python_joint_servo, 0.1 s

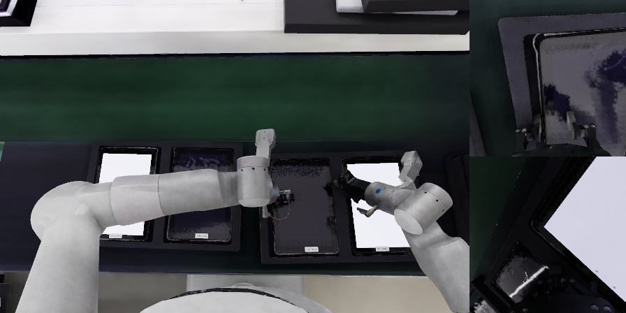R joints -22 45 1 -121 132 18 -61, 338 -243 43, 41 31 -86, -66 -55 -51, 0. L joints -53 16 85 -100 -142 7 75, 294 -81 35, 5 -26 -96, 2 -97 26, 36. Camera 147 1 855, 31 3 -95, 1 -100 -3
right.servo_j([-0.381, 0.794, 0.024, -2.109, 2.302, 0.319, -1.057])
right.gripper.move(0.000)
left.servo_j([-0.933, 0.273, 1.485, -1.742, -2.479, 0.119, 1.304])
left.gripper.move(0.036)

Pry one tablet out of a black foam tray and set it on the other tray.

right.servo_j([-0.380, 0.789, 0.016, -2.096, 2.289, 0.325, -1.041])
left.servo_j([-0.927, 0.271, 1.492, -1.733, -2.471, 0.124, 1.295])
